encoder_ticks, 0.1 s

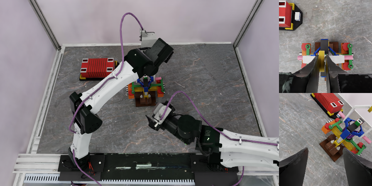R joints 74 51 32 10 26 -15, 164 -21 241, 67 73 -13, 73 -60 33, 60. L joints -51 116 126 -65 -42 -40, 370 4 276, 79 9 -60, 7 -100 -5, 9. Camera -172 6 956, 50 3 -86, 1 -100 -3
2895,2627,2413,2158,2348,1875,60,1471,3365,3487,1307,1574,1599,9

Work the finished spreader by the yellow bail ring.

2895,2627,2413,2158,2348,1875,60,1468,3344,3487,1319,1570,1598,0
